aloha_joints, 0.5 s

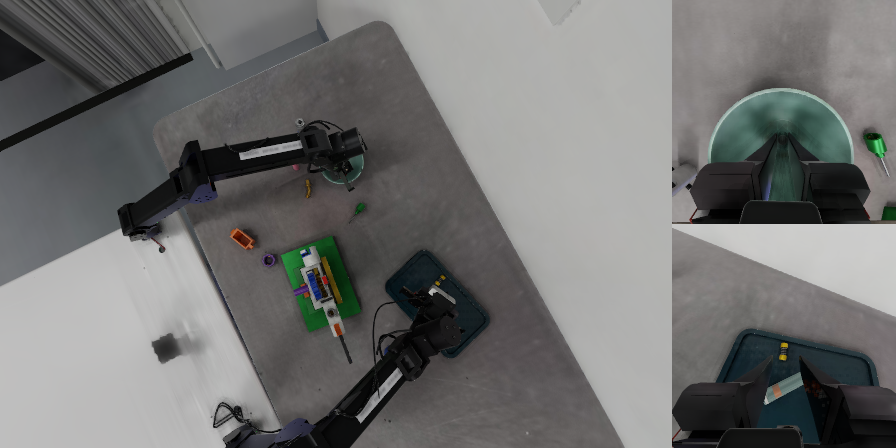R joints 5 131 101 -11 -14 -16, 610 -209 61, 67 26 -69, 43 -90 7, 35. L joints -11 145 131 -59 -1 -11, 548 210 20, 26 -1 -96, -1 -100 1, 12. Camera 413 -17 936, 5 10 -99, 88 -47 0
[-0.192, 2.528, 2.288, -1.030, -0.019, -0.189, 0.14, 0.086, 2.294, 1.760, -0.198, -0.247, -0.278, 0.40]

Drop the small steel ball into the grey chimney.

[-0.272, 2.379, 2.385, -1.226, -0.017, -0.178, 0.00, 0.086, 2.294, 1.760, -0.198, -0.247, -0.278, 0.41]
